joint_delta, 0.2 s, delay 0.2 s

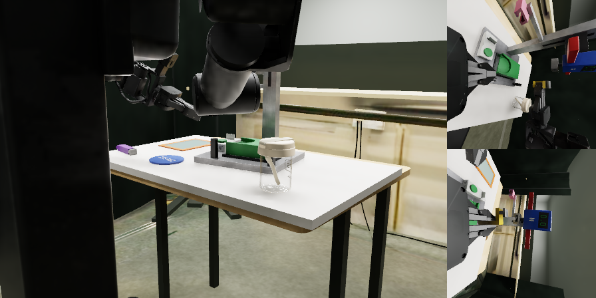R joints 34 -35 38 -115 3 -20 -37, 255 -90 210, 96 26 -6, 26 -96 8, 9. L joints -8 69 -69 -119 27 -8 0, 229 84 139, 37 -81 -46, -91 -42 0, 0. Camera -553 -718 276, 73 65 -21, 67 -75 0

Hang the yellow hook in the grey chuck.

R474557508544502450479491 L502500498501499502500500
